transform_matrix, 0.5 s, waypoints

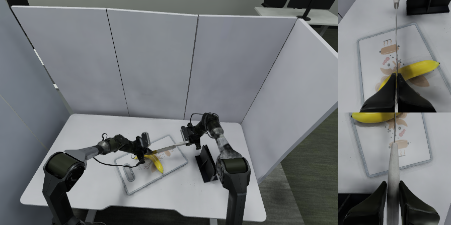R 429 -139 126, 1 37 -93, 92 35 15, 18. L 364 55 101, 28 -59 -76, -94 -33 -9, 1. Camera -96 -65 929, 67 4 -74, 8 -100 2
right matrix: -0.380 0.925 0.014 0.429 0.860 0.348 0.373 -0.139 0.340 0.154 -0.928 0.126; gripper: 0.018
left matrix: 0.197 -0.941 0.277 0.364 -0.741 -0.327 -0.586 0.055 0.642 -0.090 -0.761 0.101; gripper: 0.001

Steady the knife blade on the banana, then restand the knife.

right matrix: -0.425 0.905 -0.001 0.439 0.841 0.396 0.370 -0.137 0.335 0.156 -0.929 0.112; gripper: 0.000
left matrix: 0.236 -0.924 0.302 0.364 -0.726 -0.374 -0.577 0.055 0.646 -0.083 -0.759 0.085; gripper: 0.000
